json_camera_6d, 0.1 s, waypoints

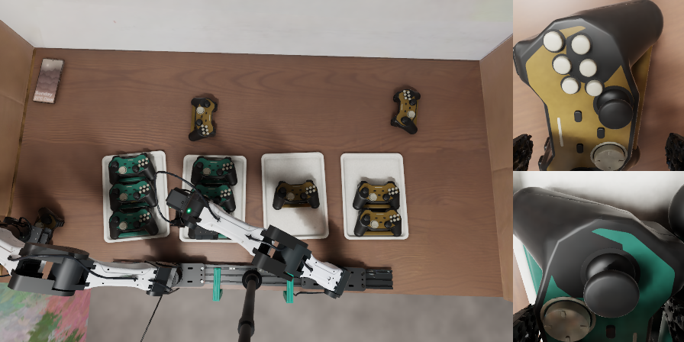R -151 163 1095, -2 31 95, 0 -95 31, 76. L -682 192 1056, -15 13 98, -94 -32 -10, 86. Camera 1147, 1 -17 -99
{"right": {"position": [-0.151, 0.163, 1.095], "rotation": [-1.000, -0.011, -0.021, 0.004, -0.951, 0.309], "gripper": 0.076}, "left": {"position": [-0.682, 0.192, 1.056], "rotation": [-0.302, 0.938, -0.169, -0.942, -0.321, -0.097], "gripper": 0.086}}

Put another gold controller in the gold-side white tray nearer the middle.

{"right": {"position": [-0.150, 0.164, 1.095], "rotation": [-1.000, -0.010, -0.014, 0.005, -0.951, 0.310], "gripper": 0.077}, "left": {"position": [-0.678, 0.198, 1.080], "rotation": [-0.313, 0.935, -0.168, -0.944, -0.326, -0.051], "gripper": 0.078}}
